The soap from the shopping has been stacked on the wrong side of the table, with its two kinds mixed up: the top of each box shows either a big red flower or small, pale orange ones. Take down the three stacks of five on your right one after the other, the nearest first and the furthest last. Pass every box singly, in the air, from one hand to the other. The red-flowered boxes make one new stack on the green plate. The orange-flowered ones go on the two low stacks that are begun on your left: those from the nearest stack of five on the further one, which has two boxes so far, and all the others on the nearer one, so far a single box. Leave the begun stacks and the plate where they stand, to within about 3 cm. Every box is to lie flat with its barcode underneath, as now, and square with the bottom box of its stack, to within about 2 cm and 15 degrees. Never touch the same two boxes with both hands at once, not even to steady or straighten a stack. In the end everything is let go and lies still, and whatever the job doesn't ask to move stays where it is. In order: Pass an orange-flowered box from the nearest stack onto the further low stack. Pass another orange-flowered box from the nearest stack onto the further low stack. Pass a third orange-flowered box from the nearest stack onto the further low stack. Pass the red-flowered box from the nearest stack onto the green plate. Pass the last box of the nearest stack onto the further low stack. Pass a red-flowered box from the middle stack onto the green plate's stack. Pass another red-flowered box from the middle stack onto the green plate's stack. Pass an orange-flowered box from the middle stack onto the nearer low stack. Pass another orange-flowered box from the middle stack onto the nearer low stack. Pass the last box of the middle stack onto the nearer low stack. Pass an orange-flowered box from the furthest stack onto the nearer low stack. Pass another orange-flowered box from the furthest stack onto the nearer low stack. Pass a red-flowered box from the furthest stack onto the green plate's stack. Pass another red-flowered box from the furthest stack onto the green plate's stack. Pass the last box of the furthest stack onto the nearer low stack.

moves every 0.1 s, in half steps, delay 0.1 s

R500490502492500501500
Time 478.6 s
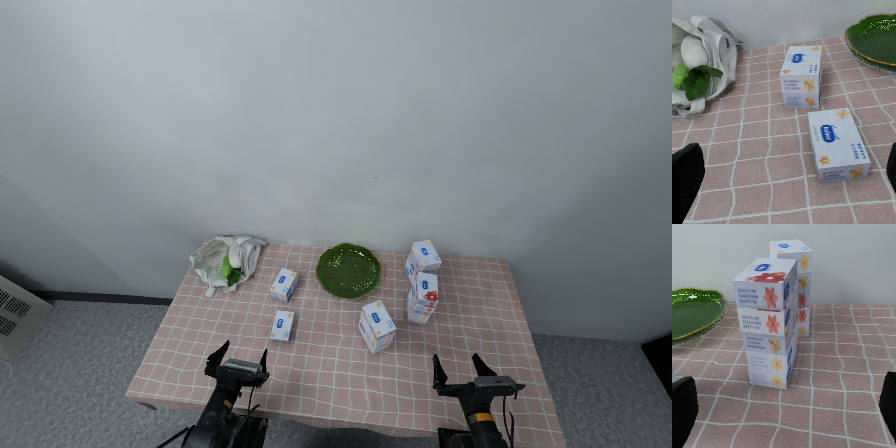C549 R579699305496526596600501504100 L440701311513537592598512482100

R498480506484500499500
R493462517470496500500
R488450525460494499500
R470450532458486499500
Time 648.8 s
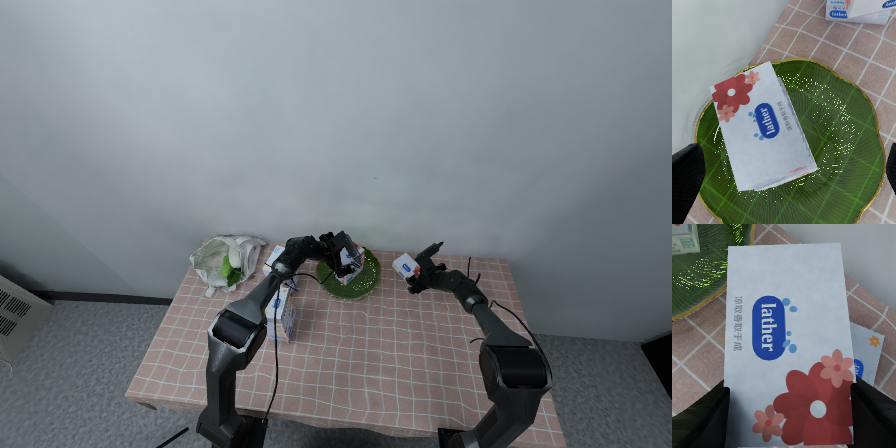C549 R565711371474579555578484560054 L508691376554576536535518408099

R429448461511460489490 L514466443515546507500
R429450461511460489490 L518468443515548507500
R429454459511460489490 L522470440515548507500
R431456459513458489490 L524470438517548509500
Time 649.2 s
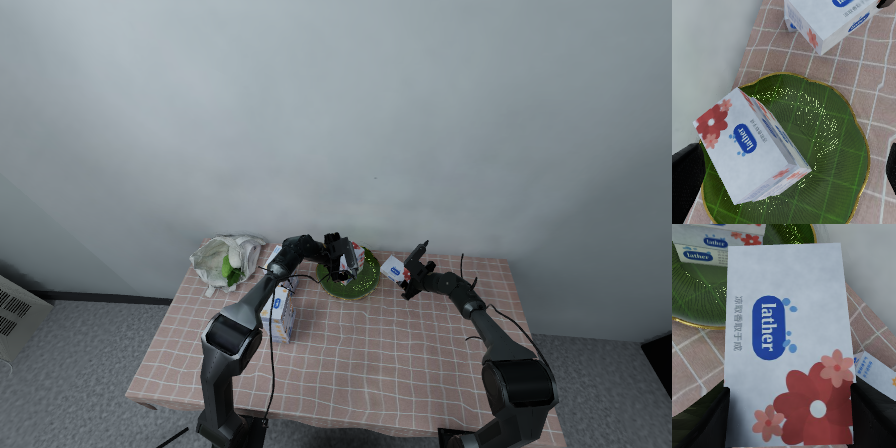C549 R554704366467578553563476574054 L510686370559575529512528405099

R452468469509470491490 L519478453510534505500
R454470475510472493490 L521480454510532505500
R454472477508474493490 L521482456508530505500
R454472477508474493490 L521480454508532505500
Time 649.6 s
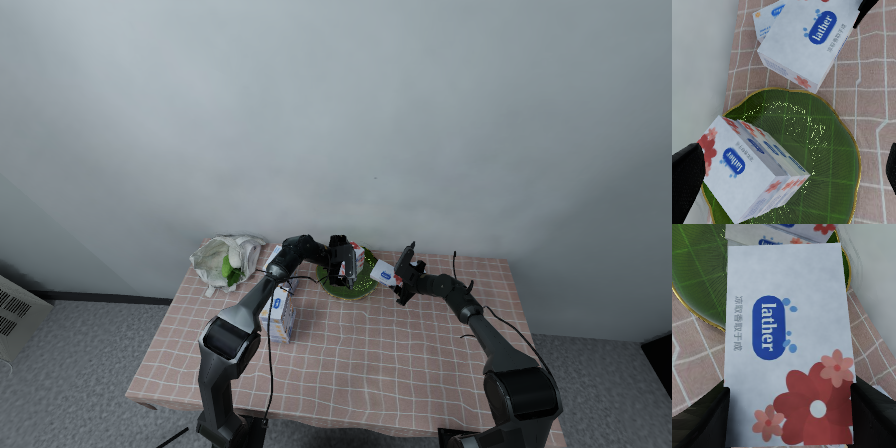C549 R547701362463578551549470582054 L512684365561575524494535407099

R459472483510474493490 L525482456508530503500
R465472491510474493490 L525484462508528501500
R470472496512476493490 L526486468508524501500
R472472498510478495490 L524486470506522502500
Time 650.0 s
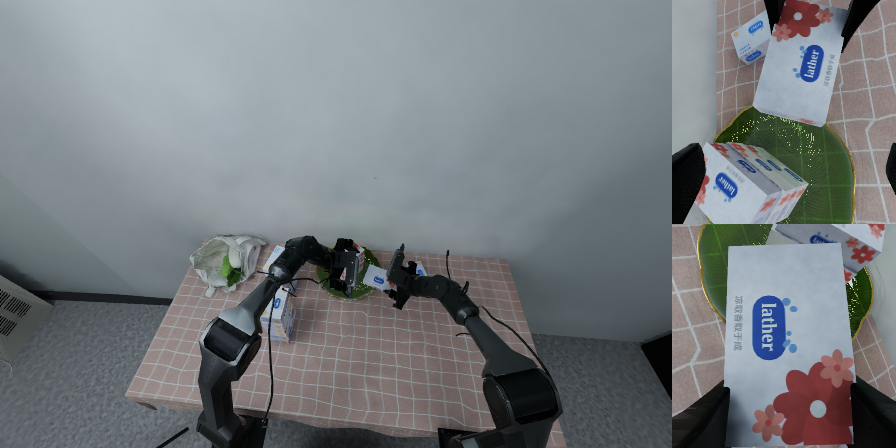C549 R542700360460578548537466587054 L515684361562576520481539410099

R478476500508480497490 L520494478504514502500
R480480499508482497490 L517502485500510500500
R482484501506482498490 L515510489498506500500
R484484503506484498490 L515512491
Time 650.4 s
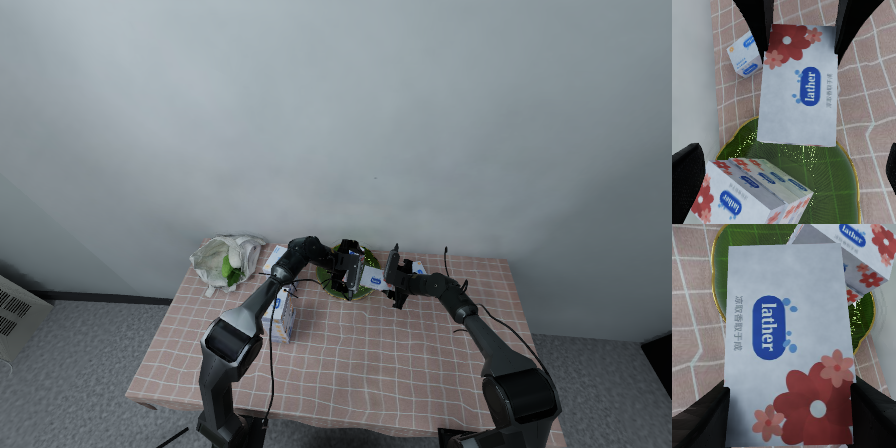C549 R540699360458578547527462588054 L516683360563575518476541412099

R486484503504488500490 L513510491
R488484501502494502490 L510506493
R490484501 L508502493
R490484501 L507502491
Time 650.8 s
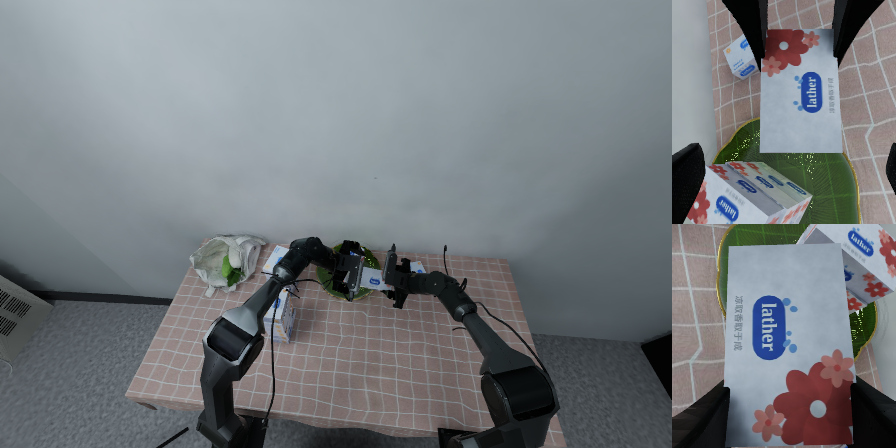C549 R539699360457578545523461589054 L517684360563575518476541412099

R490484501 L507500491
R492488501 L507500491
R494492500 L506502494
R496494500 L504500496
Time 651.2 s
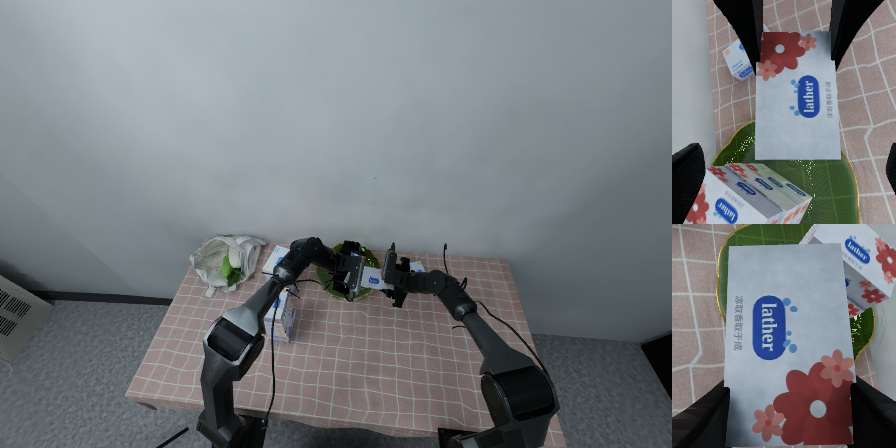C549 R538698361456577545523461589054 L518684359563575517475541412099

R498496500 L502500496
hold
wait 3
L510516503
L521534509498500498500
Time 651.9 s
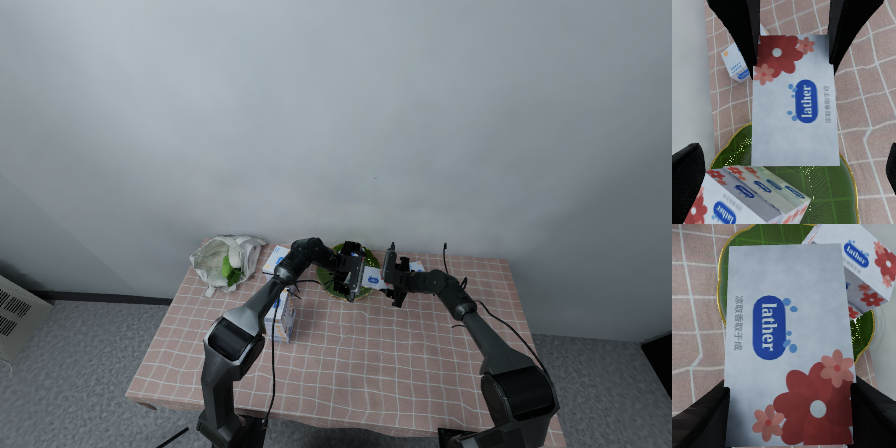C549 R538697361456577545523461589054 L518685359563575517475541412099

L529552514
L532562522498498498500
L528552520500498498477
L523542516500498496477
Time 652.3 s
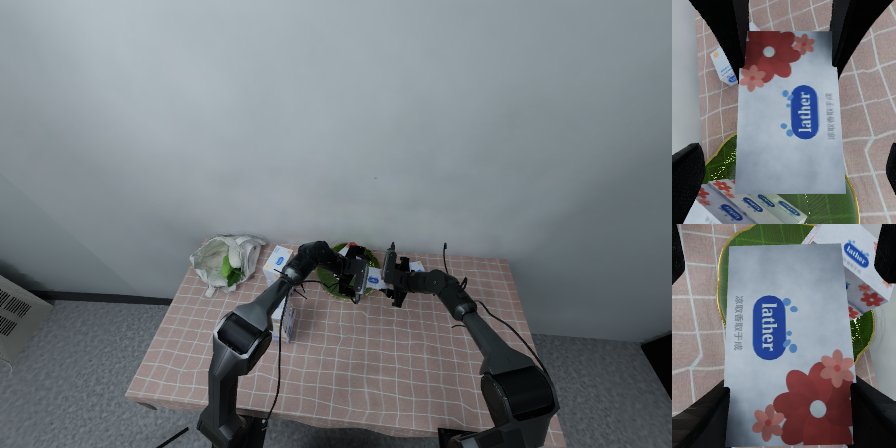C549 R538697361456577545523461589054 L523694360564576514475538411090

L515524513500500496487
L511514509
L505508508502500500460
L503502508504498500460
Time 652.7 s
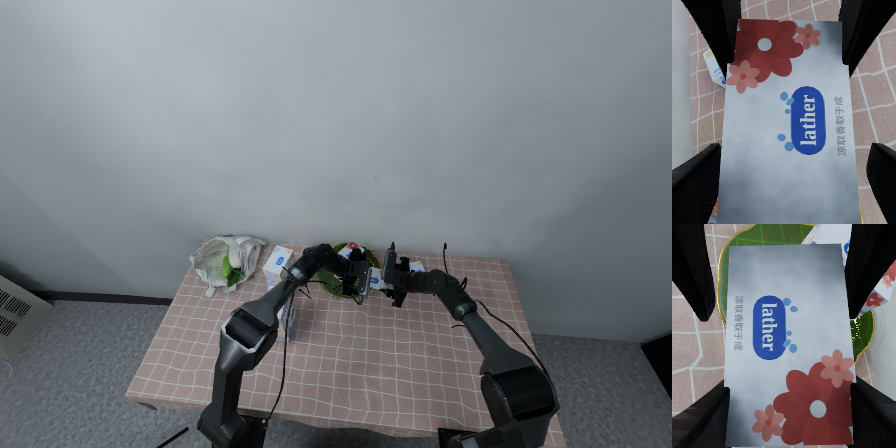C549 R538697361455577545523461589054 L525697361565575513476537410064

L500500506504500500460
L500500502502500500460
L500500502502500500460
L500500502502500500460
